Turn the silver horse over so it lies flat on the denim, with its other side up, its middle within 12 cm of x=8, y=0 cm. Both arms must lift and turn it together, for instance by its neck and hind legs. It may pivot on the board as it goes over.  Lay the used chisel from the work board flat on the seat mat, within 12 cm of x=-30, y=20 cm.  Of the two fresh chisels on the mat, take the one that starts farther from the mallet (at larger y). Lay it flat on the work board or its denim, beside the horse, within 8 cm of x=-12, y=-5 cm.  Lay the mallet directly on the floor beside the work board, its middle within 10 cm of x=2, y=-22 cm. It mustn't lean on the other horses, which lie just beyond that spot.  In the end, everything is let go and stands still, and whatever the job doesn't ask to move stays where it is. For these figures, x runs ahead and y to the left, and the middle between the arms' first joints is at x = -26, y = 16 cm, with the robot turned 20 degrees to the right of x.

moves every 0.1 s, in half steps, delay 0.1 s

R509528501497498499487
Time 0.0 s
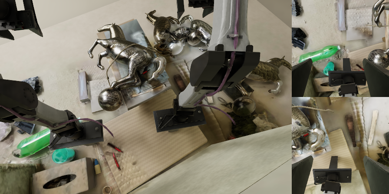C568 R536603370493589545599501513087 L403603345493588547599500515087

R518558502496494499487
R523578501493490498492
R524578496496488499500
R521574495497484499500
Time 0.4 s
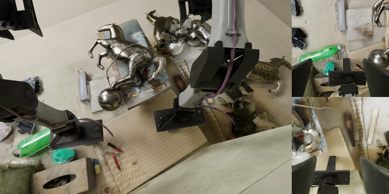C568 R540615371494591541599501514074 L403603345493588547599500515087

R521572495498484501500
R520572496498482501500
R520574496496482501500
R518574496496482501500
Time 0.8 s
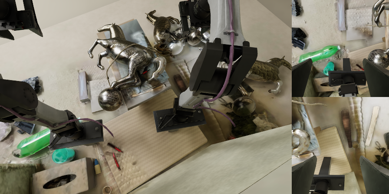C568 R545629371493592538598500519074 L403603345493588547599500515087

R518574498498482501500
R519578500496482501500
R518580498494482502500
R517584501494484502500
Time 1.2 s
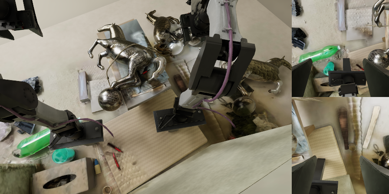C568 R549640372492593536597499523074 L403603345493588547599500515087

R516590499492484501500
R516590497492484501500
R513592496492484503500
R511592494492484503500
